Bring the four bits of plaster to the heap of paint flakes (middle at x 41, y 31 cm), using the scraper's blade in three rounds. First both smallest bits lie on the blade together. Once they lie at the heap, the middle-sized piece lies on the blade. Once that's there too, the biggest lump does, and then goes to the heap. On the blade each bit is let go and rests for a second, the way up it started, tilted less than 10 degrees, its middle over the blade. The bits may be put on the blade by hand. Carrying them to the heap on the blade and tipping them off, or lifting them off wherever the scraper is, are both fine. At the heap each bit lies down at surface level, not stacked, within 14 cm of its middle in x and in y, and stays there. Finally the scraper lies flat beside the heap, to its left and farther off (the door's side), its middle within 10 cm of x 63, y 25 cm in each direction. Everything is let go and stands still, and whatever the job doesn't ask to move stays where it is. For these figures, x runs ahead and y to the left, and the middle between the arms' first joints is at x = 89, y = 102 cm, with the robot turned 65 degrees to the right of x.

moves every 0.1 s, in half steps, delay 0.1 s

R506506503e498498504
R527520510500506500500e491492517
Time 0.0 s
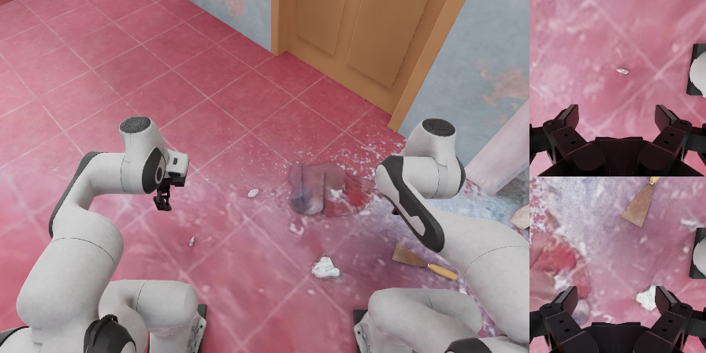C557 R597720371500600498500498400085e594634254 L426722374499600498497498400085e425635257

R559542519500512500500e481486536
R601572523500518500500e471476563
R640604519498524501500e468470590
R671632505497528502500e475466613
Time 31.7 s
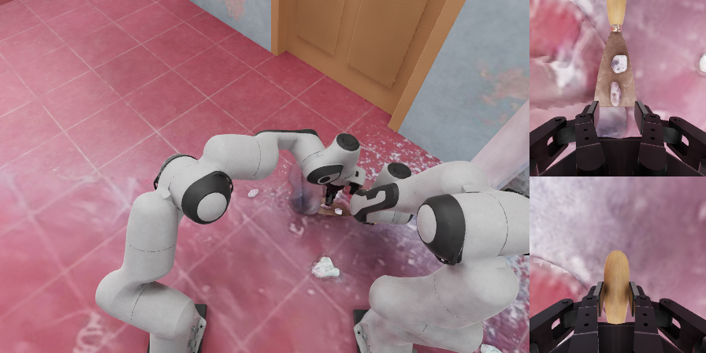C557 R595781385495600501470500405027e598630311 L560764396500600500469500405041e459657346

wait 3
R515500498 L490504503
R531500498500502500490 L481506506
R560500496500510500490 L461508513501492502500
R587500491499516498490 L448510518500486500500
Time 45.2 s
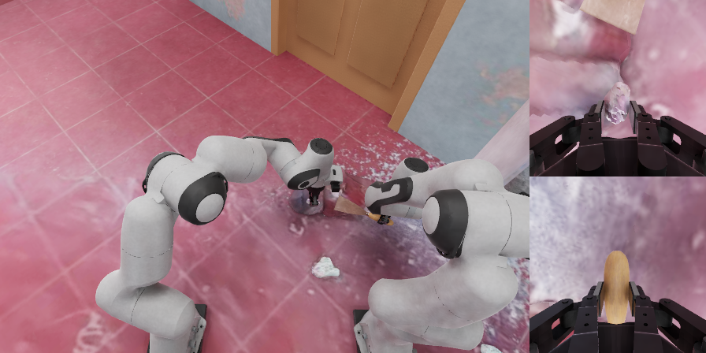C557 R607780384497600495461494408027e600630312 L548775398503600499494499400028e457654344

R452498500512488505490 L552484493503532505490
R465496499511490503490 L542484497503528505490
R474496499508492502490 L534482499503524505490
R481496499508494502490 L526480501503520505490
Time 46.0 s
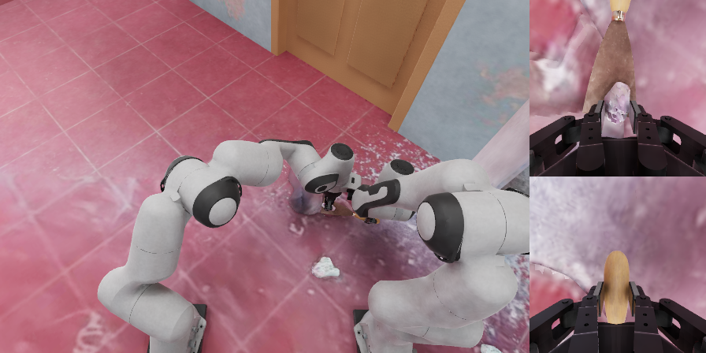C557 R597780385495600498470496405027e598630312 L560776395502600499476499403028e464659346

R489498497507498500490 L512478500503514505490
R492498498507498500490 L508476502503512505490
R496498498507500500490 L503476505503510505490
R499498498507500500490 L497476506503508505490
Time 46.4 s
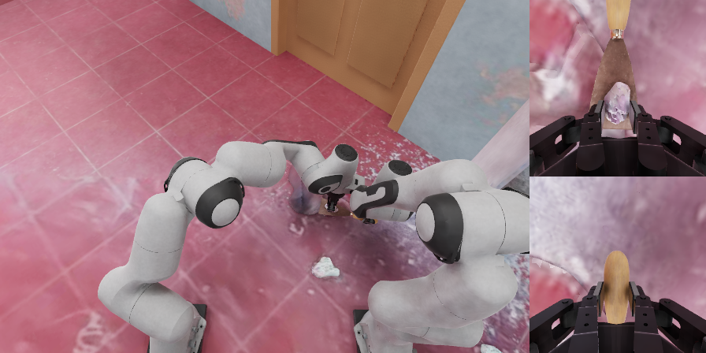C557 R595781385494600498472497404027e597630312 L563776394502600498473499404028e465661346

R503498498505502501490 L495476507503508505490
R503498498 L492476507503506505490
R503498498 L492474507505506504490
R502498496 L494476506504506502490
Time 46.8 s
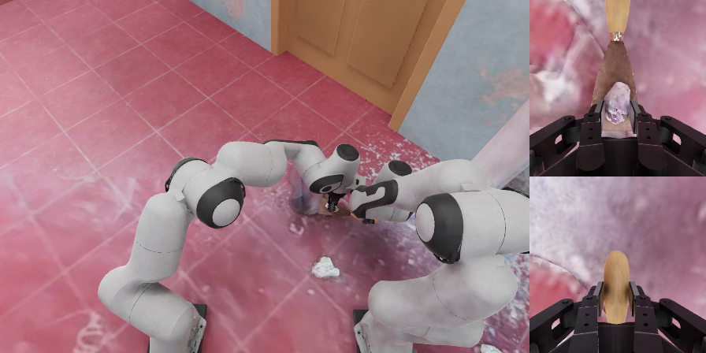C557 R595781385494600500471498404027e597630312 L563775394501600499472499404028e465661346

R502498496 L493482504
R501496497 L489488502
R502494499 L489492502
R500494500 L492494498
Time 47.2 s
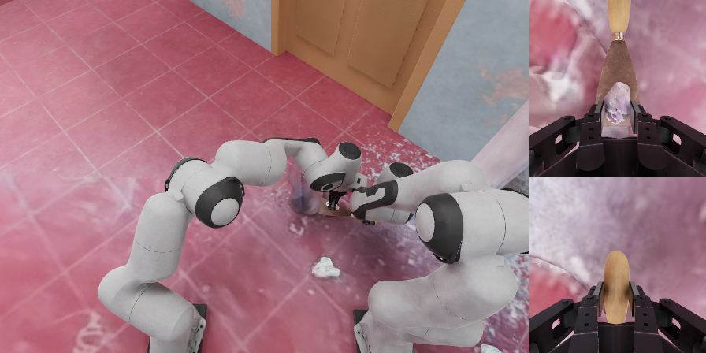C557 R595781385494600501471499404027e597630312 L563774395500600500470500405028e465661346

R500494500 L495496496
L496498493
L496500493
L494502494
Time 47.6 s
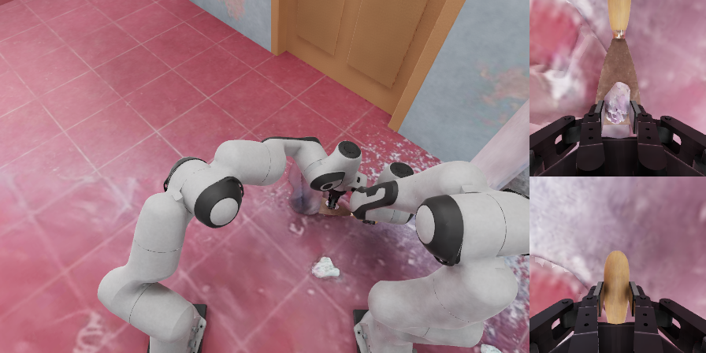C557 R595780385494600501471500404027e597630311 L563773395500600500469500405028e465660346

L496502498
hold
hold
hold
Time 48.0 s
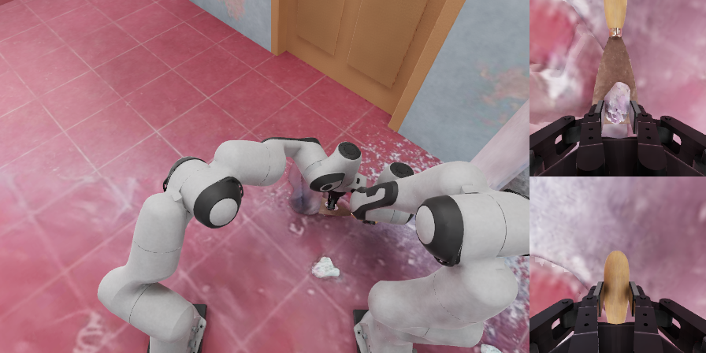C557 R595780385494600501471500404027e597630311 L562773395500600500469500405028e464660346

hold
L503514501
L503528501
L504534500
L506536503
L510532506
L515528505
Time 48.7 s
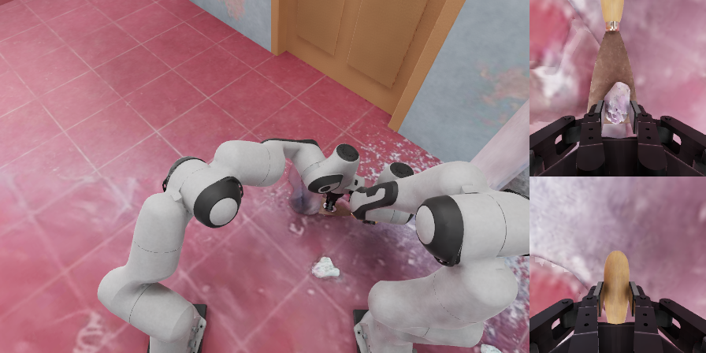C557 R595780385494600501471500404027e597630311 L561775394499600500469499405028e464660346

L515522505
L516518504
L515516505
L515516505
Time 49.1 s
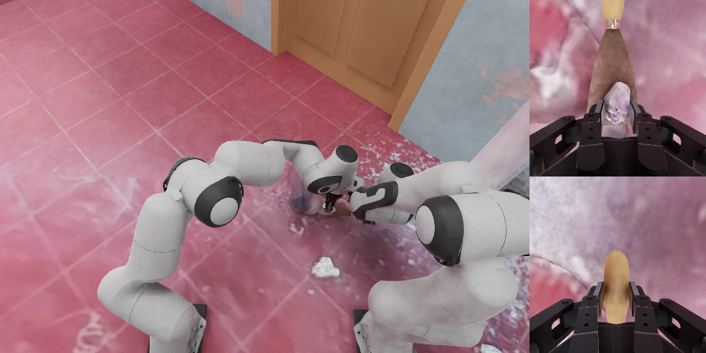C557 R595780384494600501471499404027e597630311 L560777394499600499469499405028e465661346

L515516505502498499528
L514514504502498499528
L514510504500498500528
L512504505500498500520
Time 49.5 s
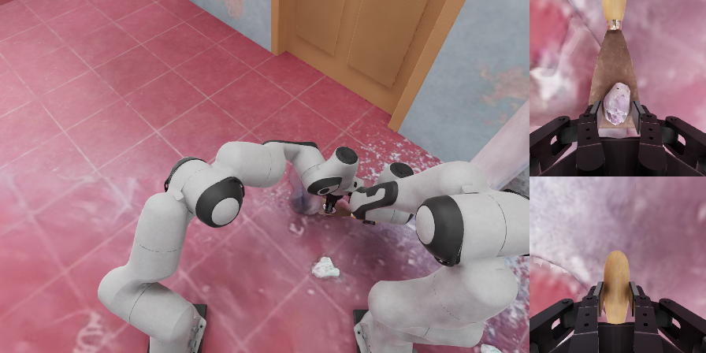C557 R595780384494600501471499404027e597630311 L561779394500600500469500405044e465661347

L508500507500498500512
L504498507
L500498504
hold
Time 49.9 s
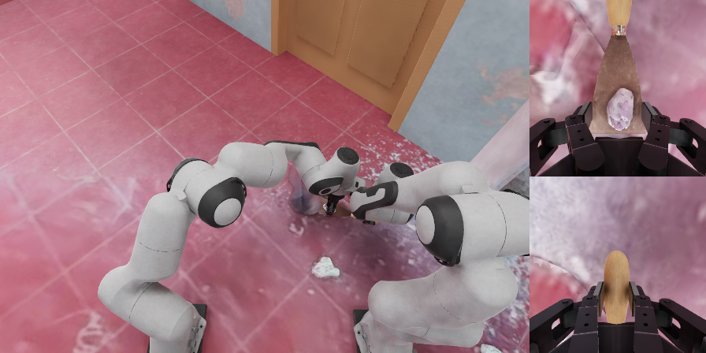C557 R595780384494600501471499404027e597630311 L563779395500600500470500405056e466662347

hold
L496498498
L496498498
L496498498
L496498498
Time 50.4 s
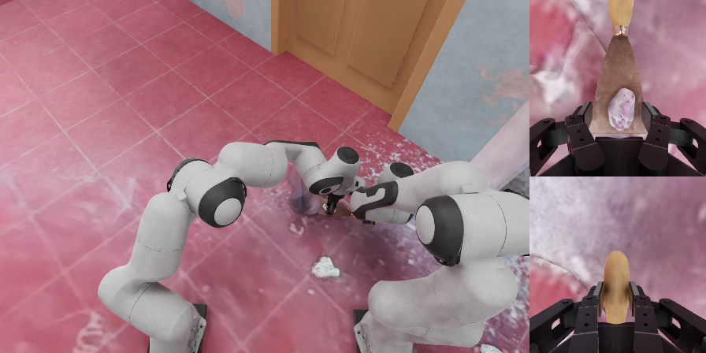C557 R595780384494600501471499404027e597630311 L563779395500600500470500405056e466663347

L499484498
L499468498
L499440498
L498414497
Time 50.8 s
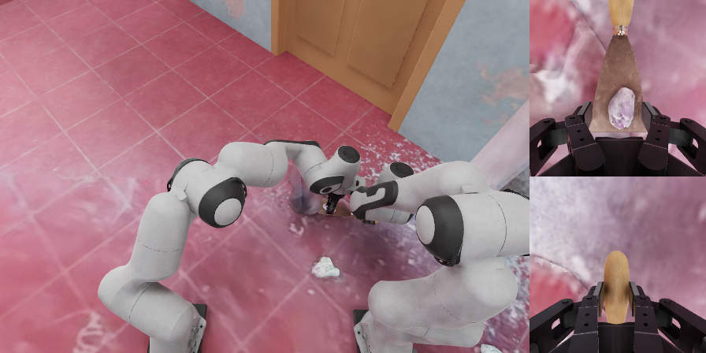C557 R595780385494600501471499404027e597630311 L563778395499600500470500404056e466662347

L494408494
L492414491
L489442488
L489468488
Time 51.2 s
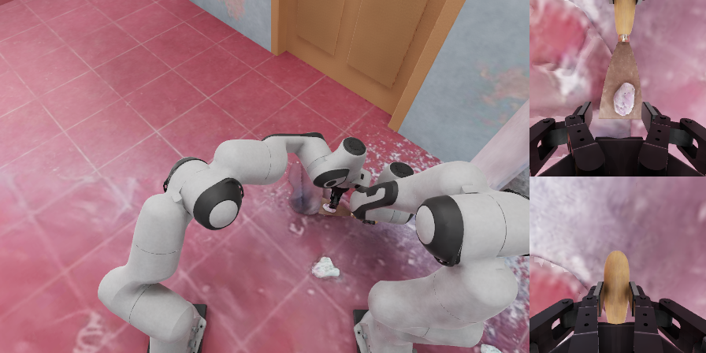C557 R595780385494600501471499404027e597630311 L564765396499600503471502404056e465659344

L488486486495502499500
L488494486494502497500
L490496487494502497500
L490496487494502497500
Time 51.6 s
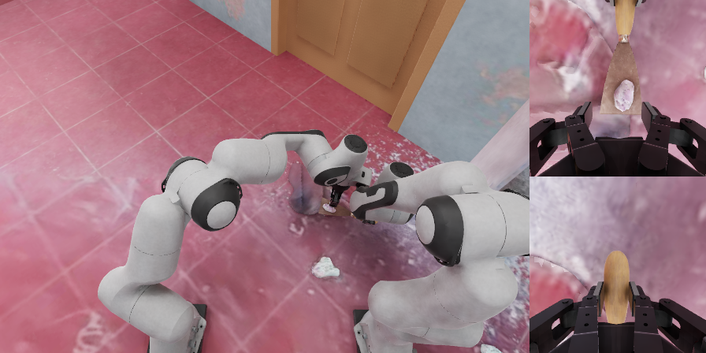C557 R595780385494600501471499404027e597630311 L564764396499600502471502404056e464657344

L489496488
L490496490
L493494492
L498494497
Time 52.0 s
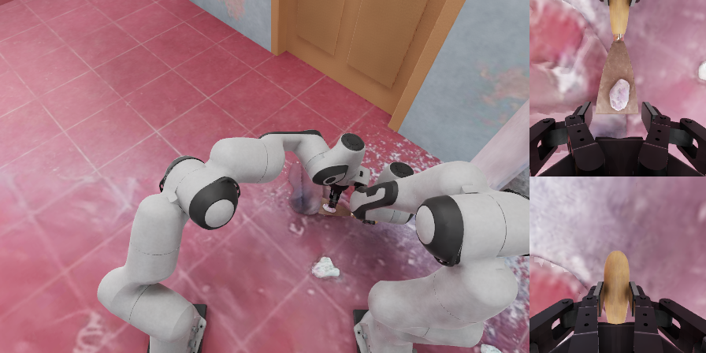C557 R595780385494600501471499404027e597630311 L562764395499600499471499404056e463657344

L502496499
hold
hold
L504502502
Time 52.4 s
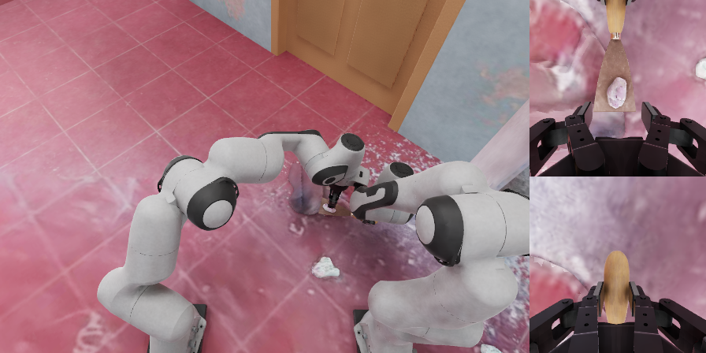C557 R595780385494600501471499404027e597630311 L562763394499600500470499405056e463656343

L504504502
L502502503
L502502503
L500502504
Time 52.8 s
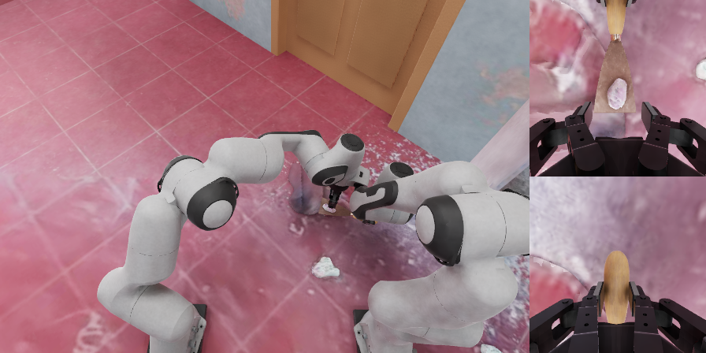C557 R595780385494600501471499404027e597630311 L562763395500600500470500404056e462656343

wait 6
R516500500 L495498499
R531500498500502500490 L487496498
R560500496499512498490 L470490496
R586500492499520498490 L456482495
R578500492499518498490 L457480493
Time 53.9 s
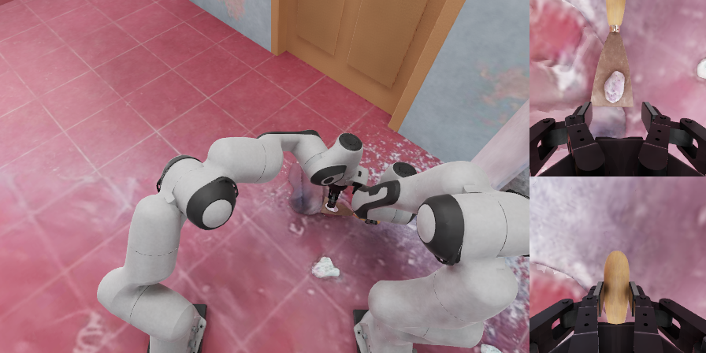C557 R599780385494600501467499406027e598630311 L561764395500600500471500404056e462655343

R583500487499520498490 L450474489
R585500483498522497490 L446470487
R593500481496524498490 L442468483
R573500483496518498490 L453474486
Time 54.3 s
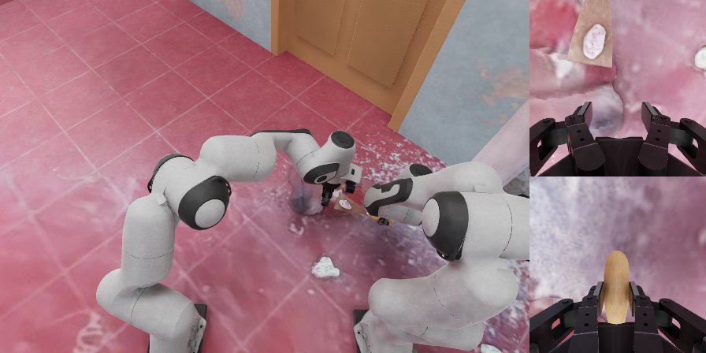C557 R613780383494600502454499411027e601630311 L554761395500600499471499404056e458651341

R577500481496520498490 L450474485501502502507
R580500479498522497490 L447474484501502502507
R590500476498526497490 L442472483501502502505
R573500479498518497490 L453476486
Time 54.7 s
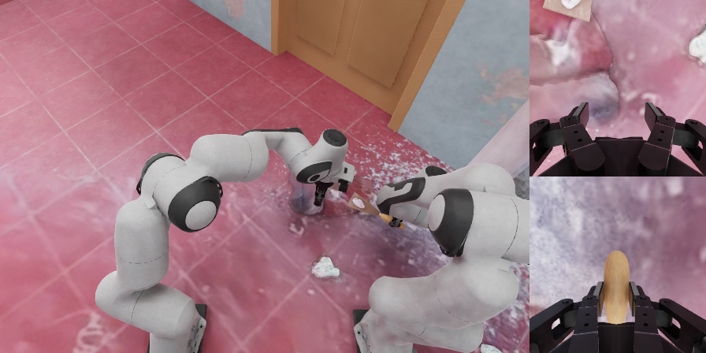C557 R622780381494600501444498417027e603630310 L548759395500600499471499404063e454647339

R576500475496520498490 L450474485502502499507
R578502471495522496490 L449474483502504499507
R588502468495526496490 L442472483502504499505
R570502474496520498490 L453476486
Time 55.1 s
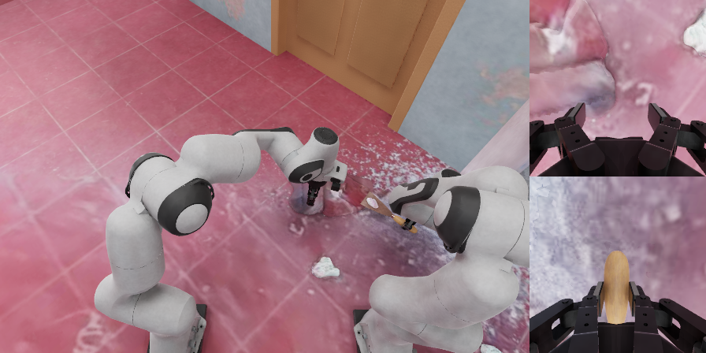C557 R633780377495600501434498425027e606630310 L542756394500600499471499404070e450643335

R572502468496520498490 L450476485503502501506
R574500464496522498490 L449474483501502502506
R583500457495526496490 L444474484
R568500466496518498490 L454478485
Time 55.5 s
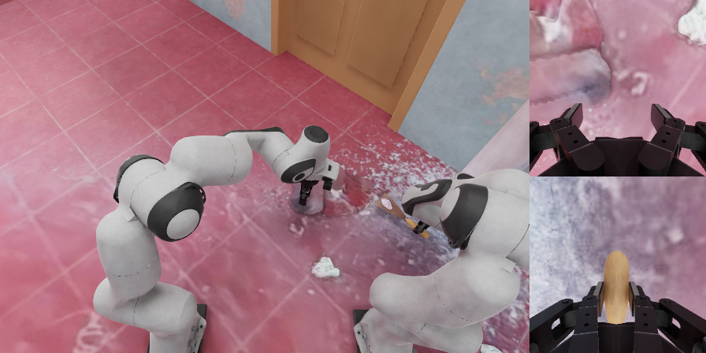C557 R646780372496600501424498435027e609630309 L535753393501600499471499404077e446639330

R569500460496520498490 L453476486503502501507
R571500455496522498490 L452474484503502501507
R579500448495526496490 L444472484
R563500457496520498490 L454476485
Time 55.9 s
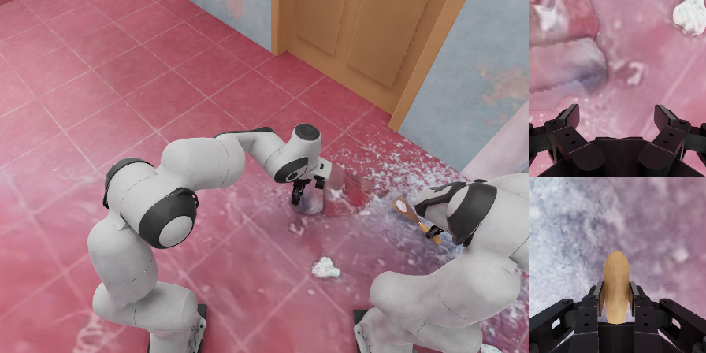C557 R656780367497600501416498445027e611631308 L528751393501600499471499404084e444636325

R564502454496520498490 L453476486
R565502449496522498490 L452476484
R573502442496526498490 L447476484
R558500453496518498490 L455480486
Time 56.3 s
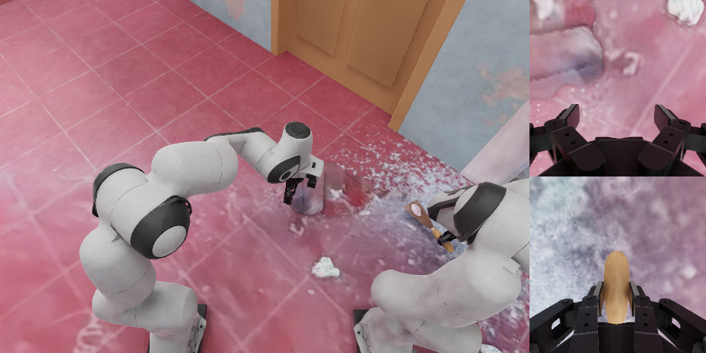C557 R665780360497600500410498457027e614631307 L522748392501600499471499404084e442633319

R560502447495520499490 L453478486
R559502443494522497490 L453476486
R566504434494526497490 L447476484
R553502444496520498490 L457480485
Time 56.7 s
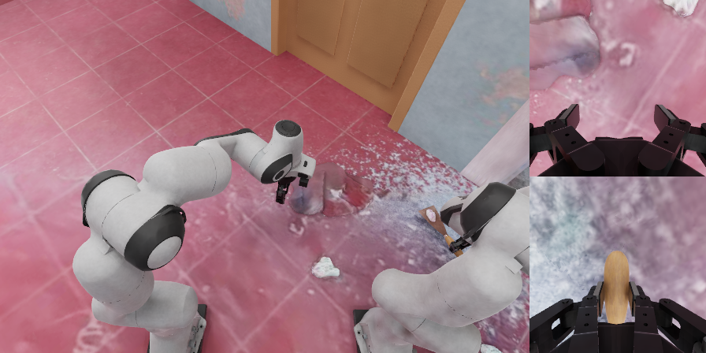C557 R673780353498600500406498467027e616631306 L516746392501600499471499404084e440631314

R553508440496520498490 L455480486
R554512437496522498490 L454478485
R549514442496520498490 L458480487
R543524450496520498490 L458482487
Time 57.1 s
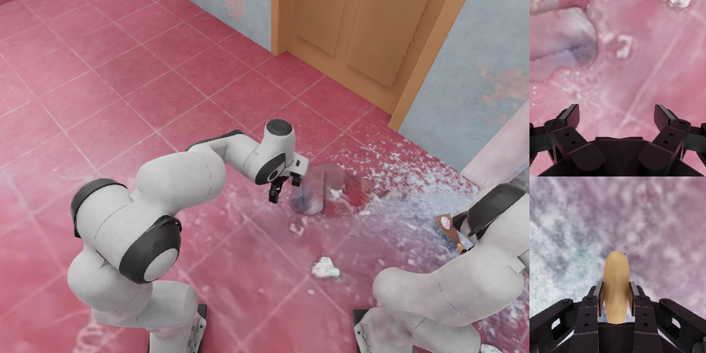C557 R681782343498600499402498480027e619632305 L510743391502600500471500404084e439629308

R537534460496518498490 L463482487
R525522479485512495490 L471486486
R518508494475506493490 L481490488
R512488509465500492490 L488494486
